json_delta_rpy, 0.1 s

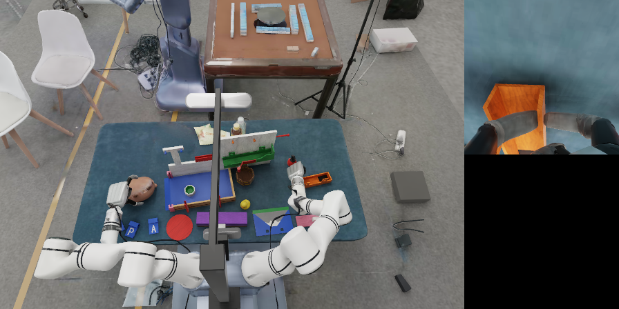R 461 -385 18, -2 -35 -94, 98 17 -8, 3, tips 4 101 113, -12 107 145, -15 79 83, -30 81 74, -49 81 77. L 348 371 192, 42 -64 -64, 90 23 36, 102, tips 11 64 143, 22 157 146, 27 71 84, 38 80 72, 51 86 60. Camera -151 -24 1290, 52 -2 -85, -4 -100 0

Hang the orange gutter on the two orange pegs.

{"right": {"position": {"x": 0.1, "y": 0.3, "z": 3.7}, "grip": 0.00}}
